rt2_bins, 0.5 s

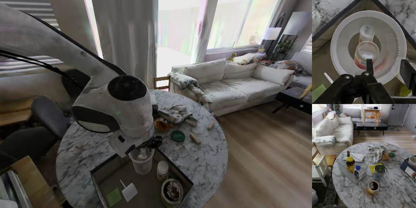R 459 -311 174, 25 14 -96, 59 -80 4, 41. Camera 240 -518 606, 67 47 -57, 58 -82 0

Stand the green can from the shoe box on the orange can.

0 98 52 88 105 162 161 150
